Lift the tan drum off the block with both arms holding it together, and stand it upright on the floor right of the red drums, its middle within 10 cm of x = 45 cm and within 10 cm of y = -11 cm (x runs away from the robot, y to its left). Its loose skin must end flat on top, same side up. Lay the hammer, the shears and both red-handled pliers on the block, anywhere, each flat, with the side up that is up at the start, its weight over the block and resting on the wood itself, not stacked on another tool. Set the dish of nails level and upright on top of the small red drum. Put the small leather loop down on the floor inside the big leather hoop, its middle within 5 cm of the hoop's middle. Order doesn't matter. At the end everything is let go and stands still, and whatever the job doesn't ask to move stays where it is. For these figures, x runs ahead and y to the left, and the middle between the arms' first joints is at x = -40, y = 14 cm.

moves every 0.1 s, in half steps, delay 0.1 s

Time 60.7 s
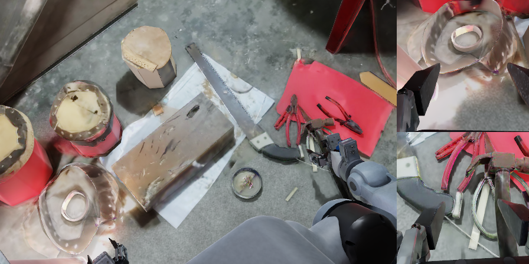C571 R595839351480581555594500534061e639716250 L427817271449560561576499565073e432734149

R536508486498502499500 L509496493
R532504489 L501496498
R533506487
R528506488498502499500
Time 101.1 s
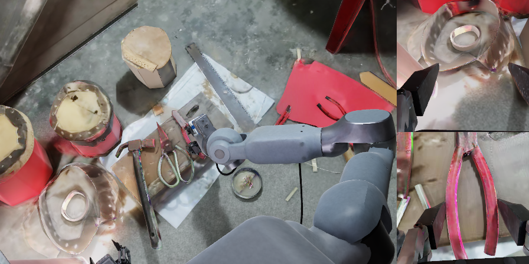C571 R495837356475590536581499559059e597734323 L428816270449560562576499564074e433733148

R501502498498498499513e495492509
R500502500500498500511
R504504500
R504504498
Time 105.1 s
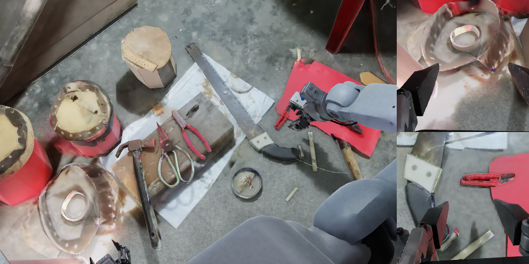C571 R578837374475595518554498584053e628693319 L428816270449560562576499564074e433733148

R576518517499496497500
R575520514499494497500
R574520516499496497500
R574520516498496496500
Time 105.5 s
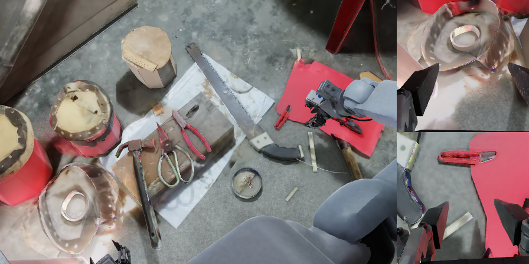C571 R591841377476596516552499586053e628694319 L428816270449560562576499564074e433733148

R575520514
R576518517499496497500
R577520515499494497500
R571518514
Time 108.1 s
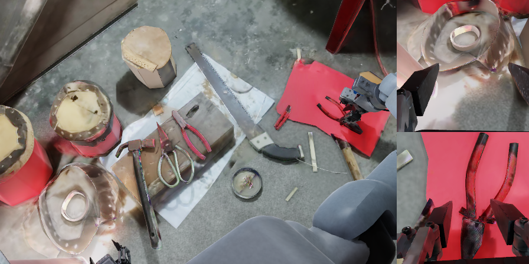C571 R622852384479597511545499589042e621710320 L428816270449560562576499564074e433733148

R499532506499502497495
R501530505499502497494
R499528506
R499518506501500498491
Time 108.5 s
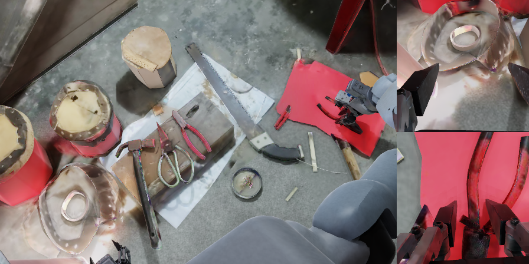C571 R621859384481598510546500589033e616717321 L428816270449560562576499564074e433733148

R501510505501500498492
R502502504502500501471
R501500503502500501474
R503500499500500500484
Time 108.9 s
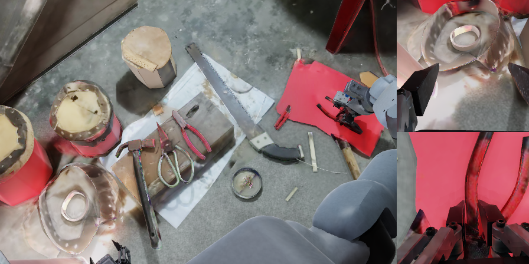C571 R620861385481597511546499589016e614720321 L428816270449560562576499564074e433733148

R503500499500500500486
R503500499500500500486
R503500499500500500486
R502494501
R502488501
R502470501
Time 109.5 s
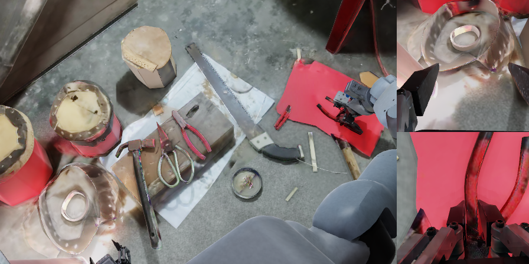C571 R621861385481597511546499589016e615719321 L428816270449560562576499564074e433733148

R499458502
R496450502
R489448503
R486456504
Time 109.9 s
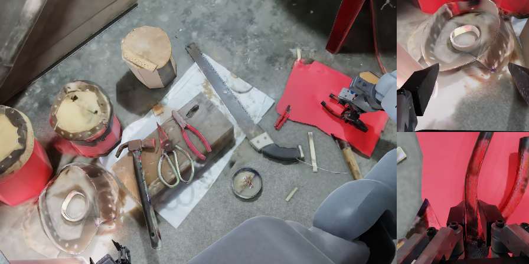C571 R622853384482598511546499589016e620711321 L428816270449560562576499564074e433733148

R488468505
R489484503
R491494504
R492496505
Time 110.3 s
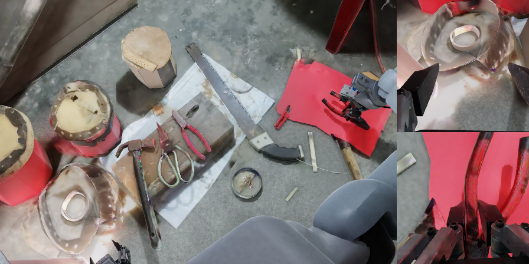C571 R622848384481598510546499589016e623705320 L428816270449560562576499564074e433733148

R494496506
R494496506
R497496505
R498498503
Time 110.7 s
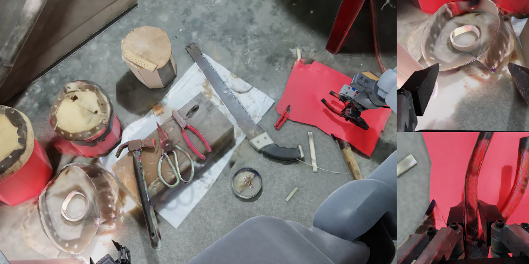C571 R621848384481598511546499589016e623705320 L428816270449560562576499564074e433733148

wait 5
R490498501
R481494500
R461488495
R447484495498502499490
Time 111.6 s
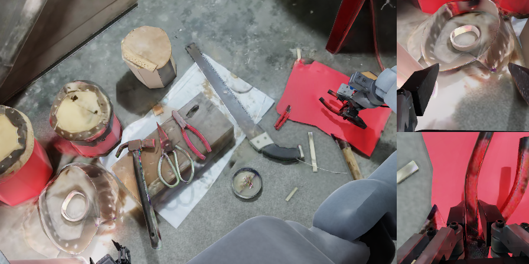C571 R618847385481597511546499589016e623704320 L428816270449560562576499564074e433733148

R430484493
R422482494
R423480492500500500490
R427480494
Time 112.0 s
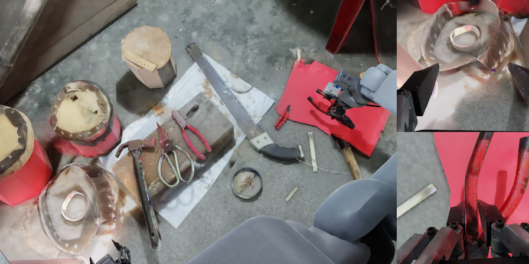C571 R606844384482598511548499588016e625700320 L428816270449560562576499564074e433733148

R423480492501500503490
R425480493
R428480492499502502490
R427480494
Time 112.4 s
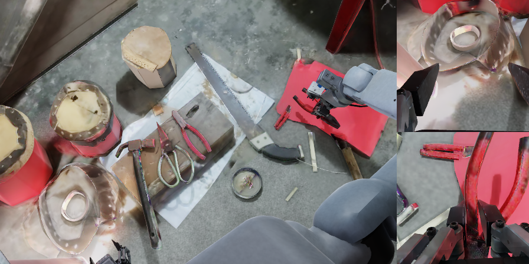C571 R593840383482598512549499587016e626697320 L428816270449560562576499564074e433733148

R424480495
R424480495
R422480494499502502490
R422480494
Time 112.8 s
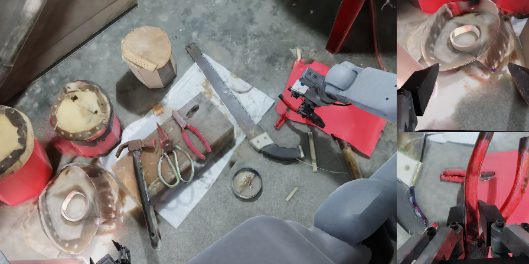C571 R579836382482598512550499587016e625697321 L428816270449560562576499564074e433733148

R425480493
R425480493
R424480495500500500490
R422480494
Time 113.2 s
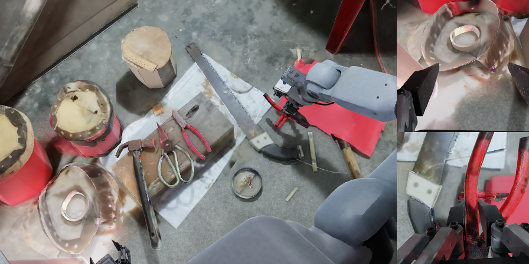C571 R566832381482598512551499586016e623699322 L428816270449560562576499564074e433733148

R422480494501502503490
R425480493
R427482494
R422484494
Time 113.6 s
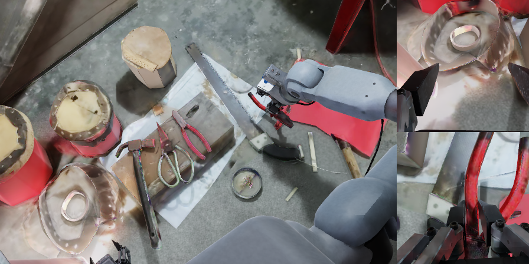C571 R552829381482598512553499585016e620701325 L428816270449560562576499564074e433733148

R424488495500500500490
R429492495
R429496495
R430500493501500498490
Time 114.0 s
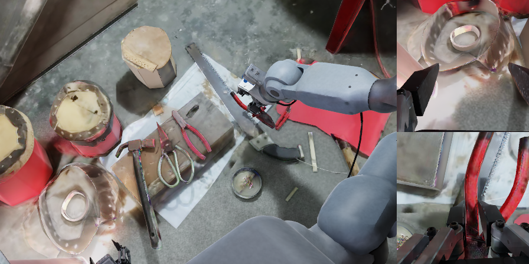C571 R537827380482597513554499584016e612700332 L428816270449560562576499564074e433733148

R430502493
R430502493
R430500496500500500490
R431502499
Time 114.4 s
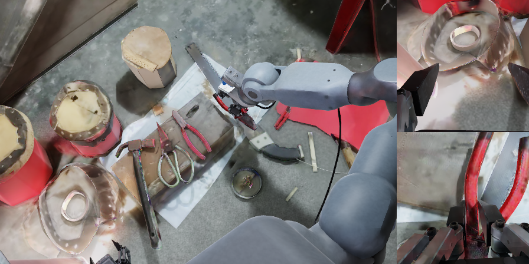C571 R522827378482597513554499584016e602701338 L428816270449560562576499564074e433733148

R431502499500502500490e441500530
R432502497e437500528
R432500502
R437502500501502498490
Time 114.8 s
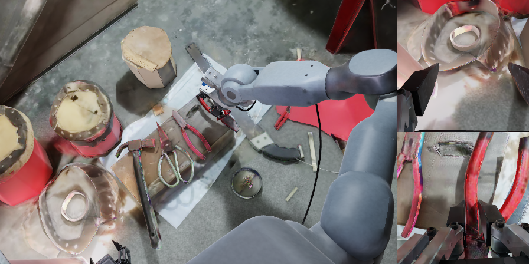C571 R508827377482597513555500583016e592702343 L428816270449560562576499564074e433733148

R459502499
R474514501e459490515
R483526501e455486517
R485526503
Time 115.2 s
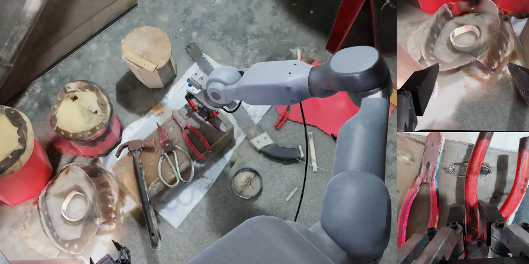C571 R500829377482598513557500582016e584703346 L428816270449560562576499564074e433733148

R494522503
R501522503
R503522499e473484510
R501520498e468478511
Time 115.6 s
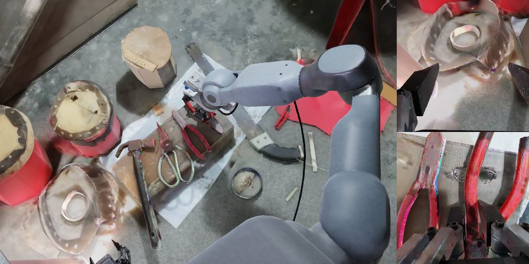C571 R498833377482598513557499582016e578703347 L428816270449560562576499564074e433733148

R502514504
R504512505
R502514501
R501512498500500500514e481492505
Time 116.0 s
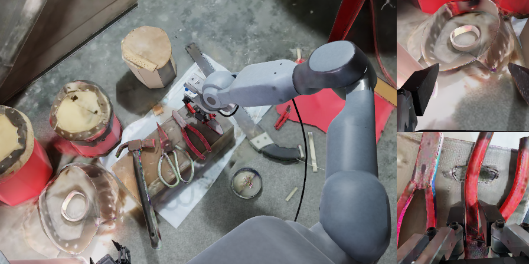C571 R498836377482598513556499583016e574701349 L428816270449560562576499564074e433733148

R501506498500500500512e484488504
R501500503501498498510
hold
R502504497
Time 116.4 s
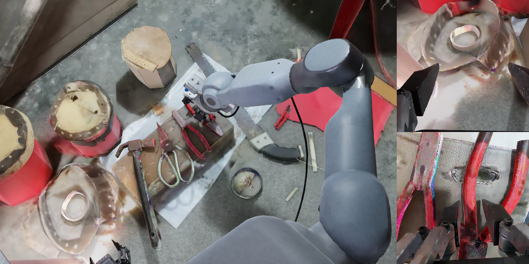C571 R498837377482597514557499582026e572699349 L428816270449560562576499564074e433733148

R504504498
R504502498
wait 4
R500490500
R500480500
R502460497
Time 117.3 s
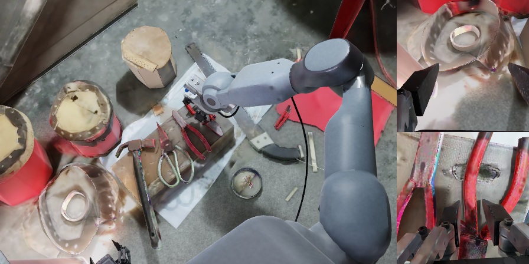C571 R499836377483598513556499583026e573698349 L428816270449560562576499564074e433733148

R504448493e518454506
R517460480501500505500e530456501
R533478471505500508500
R555496454504502505500
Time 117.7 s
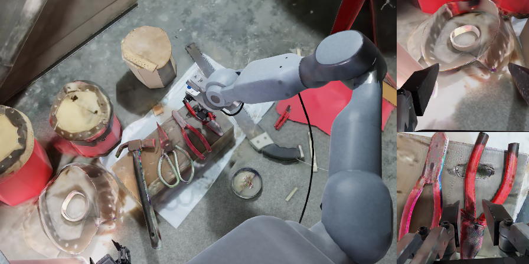C571 R501828375481597515557499582026e578692349 L428816270449560562576499564074e433733148

R549498448504502505500
R548498447503502506500
R550500446503502506500
R552502447501502505505
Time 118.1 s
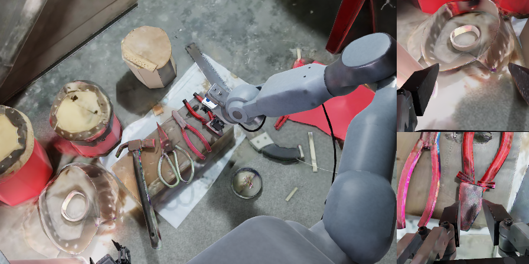C571 R512828367477596519558498581026e590690346 L428816270449560562576499564074e433733148

R550500446501502505505
R551500449503502506505
R552502447503502506500
R553502445503502506500
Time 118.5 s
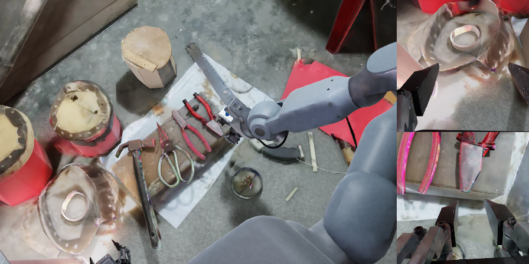C571 R522828358473594522559498581031e602689341 L428816270449560562576499564074e433733148

R552500447503502506500
R552502447503504506500
R551502449504504505500e555502458
R550510451503502506500e547506463
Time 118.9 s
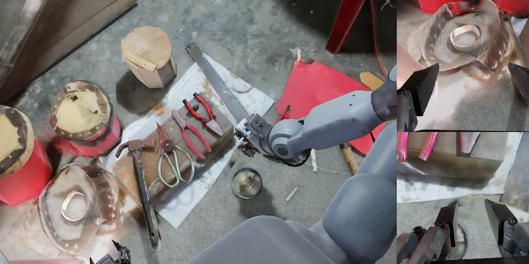C571 R532828349470592526560498580032e611689335 L428816270449560562576499564074e433733148

R543516455502504508500
R538530462505504508500
R535542468507504509500
R535556472507504509500
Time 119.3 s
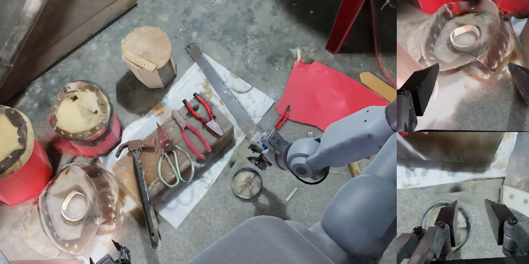C571 R540831342464588530562499578032e616691331 L428816270449560562576499564074e433733148

R533558480508504507500
R523542485505502503500
R518536490503502502500
R512532495504504505500e493530496
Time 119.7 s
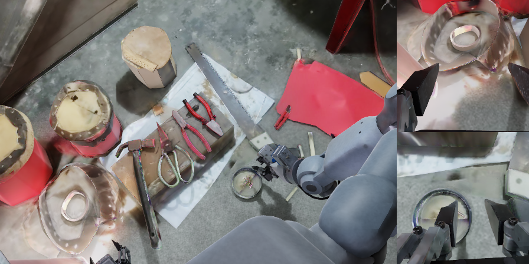C571 R544841338460585534564499577032e613697332 L428816270449560562576499564074e433733148

R515532495504502505500e496530495
R514524496
R509520496503502502500
R503510499
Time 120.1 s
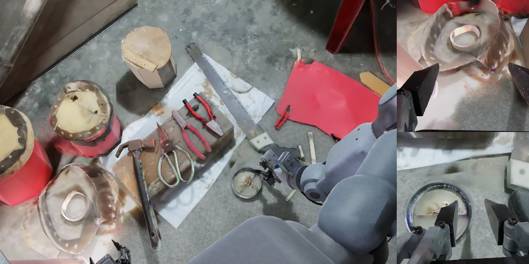C571 R546846336458583537565499576032e611703332 L428816270449560562576499564074e433733148

R505510499
R505510503502502504500
R504514500
R506516497
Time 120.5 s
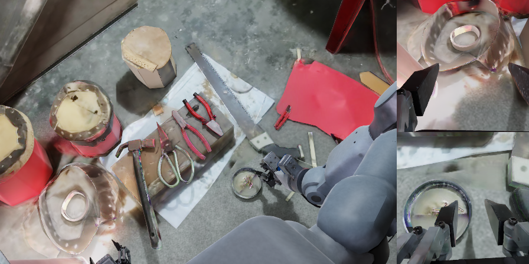C571 R547848336457582538565499576032e610705332 L428816270449560562576499564074e433733148

R503510499502500501500
R503504502
R502502504e507504492
Re509502493
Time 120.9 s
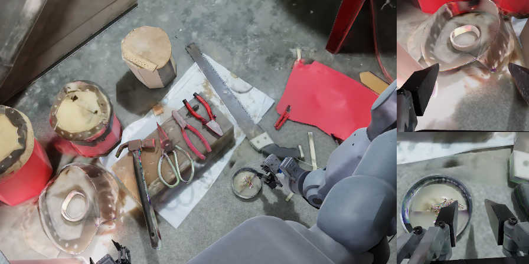C571 R547850335457582538565499576032e609707332 L428816270449560562576499564074e433733148

R502500504
hold
hold
hold
hold
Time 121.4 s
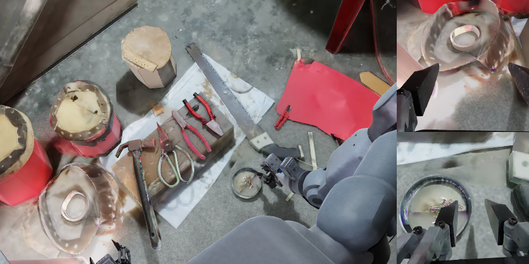C571 R547850336457581539565499576032e610707331 L428816270449560562576499564074e433733148

hold
hold
R496508502500494500500
R492514505500488500500
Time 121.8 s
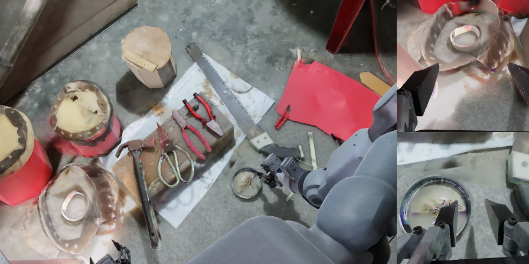C571 R547850336456581538565499576032e610707331 L428816270449560562576499564074e433733148

R489526507500480500500
R485536510500476500500
R491538511502484501500
R499536509503494499500
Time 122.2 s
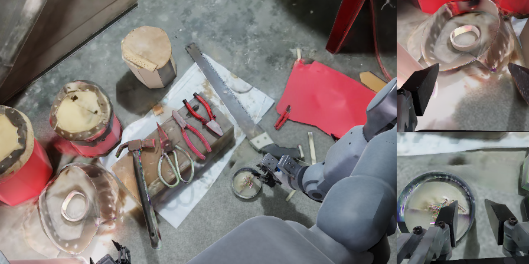C571 R545855337451581532554499584032e607710332 L428816270449560562576499564074e433733148

R502530501e496524491
R497522501e502520489
R500512500500500500468
R501504498500500500468
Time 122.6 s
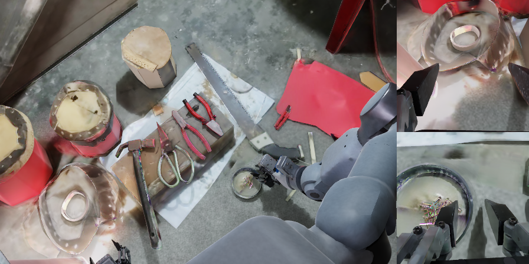C571 R545861337451581532553498585027e605714332 L428816270449560562576499564074e433733148

R498500499499500502479
hold
hold
hold
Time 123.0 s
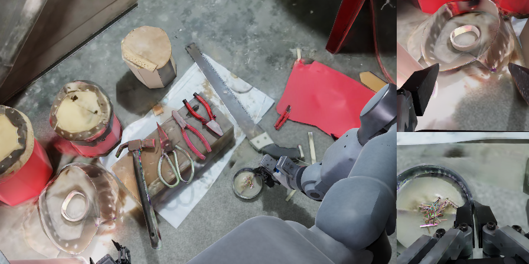C571 R545861337451581532553499585004e606714331 L428816270449560562576499564074e433733148

R498494499
R498488499
R498470499
R498458499
R496448500
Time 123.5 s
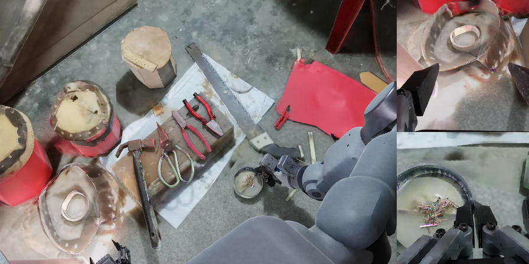C571 R545857337451581532553499585004e608711331 L428816270449560562576499564074e433733148

R494446499
R492456498
R492468498
R495482497e517488491
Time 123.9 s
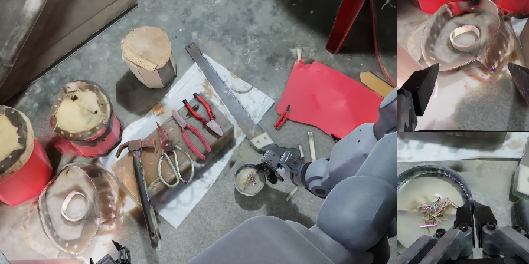C571 R545849338451581532553499585004e613704330 L428816270449560562576499564074e433733148

R497492498e511496493
R498498496
R495498497
R497498498
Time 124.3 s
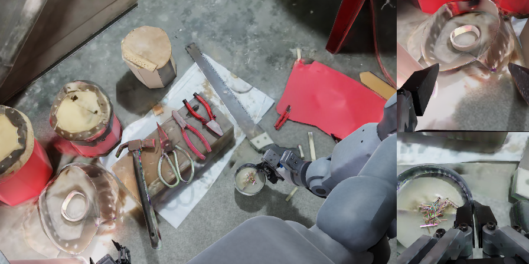C571 R545847338451581532553499585004e614703329 L428816270449560562576499564074e433733148

R497498498
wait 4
R495492501
R492484502
R482462508
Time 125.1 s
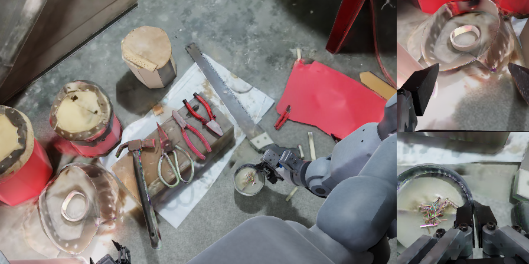C571 R544846337451581531553499585004e615702329 L428816270449560562576499564074e433733148

R475446511
R465434512
R462432510500502500497
R461434512
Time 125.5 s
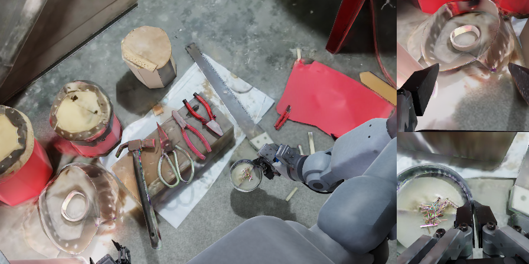C571 R540836339452582531553499585004e619696327 L428816270449560562576499564074e433733148

R458434512501502503497
R456440516
R451446515
R442454519501502503497
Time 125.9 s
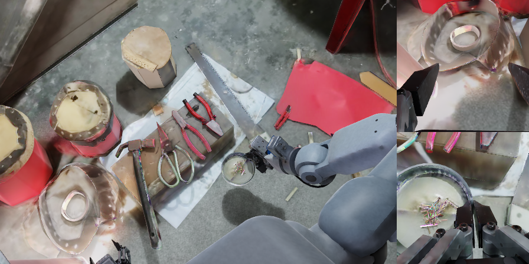C571 R533825341452582532554499584004e622691325 L428816270449560562576499564074e433733148

R439460520
R434466521e488516509
R431468522502502501497e483520513
R431470522
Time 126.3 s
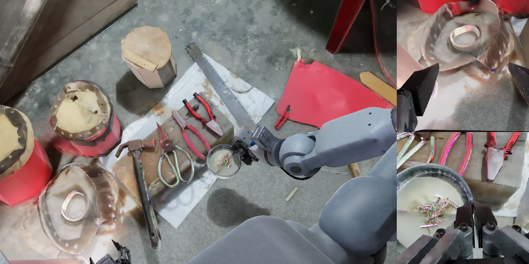C571 R521817345452581533555499584004e620692327 L428816270449560562576499564074e433733148

R432470518
R433468523
R431468522500502500497
R432470525
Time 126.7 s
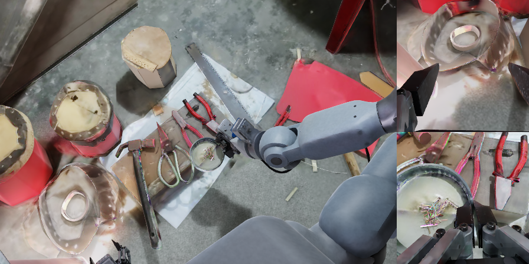C571 R509812349453582533556499583004e615695331 L428816270449560562576499564074e433733148

R429468526
R434470529
R435470527e467520517
R435472527502502501497e465522516
